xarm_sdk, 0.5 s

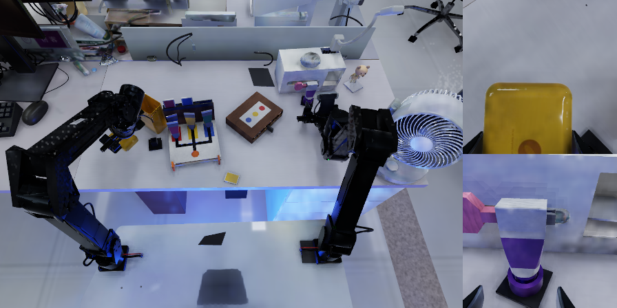R 509 -349 50, 97 9 -22, 9 -100 -1, 51. L 349 306 98, 26 38 -89, 81 -58 -1, 58. Camera -121 -16 832, 48 -2 -88, -3 -100 1
right.set_servo_cartesian([508.7, -349.1, 50.2, -177.4, -77.3, 2.9])
right.set_gripper_position(494)
left.set_servo_cartesian([349.0, 306.3, 98.4, -179.2, -27.1, 54.1])
left.set_gripper_position(565)

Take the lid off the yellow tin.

right.set_servo_cartesian([508.7, -349.1, 50.1, -177.3, -77.2, 2.8])
right.set_gripper_position(502)
left.set_servo_cartesian([358.6, 334.3, 46.0, -179.8, -27.6, 53.9])
left.set_gripper_position(457)
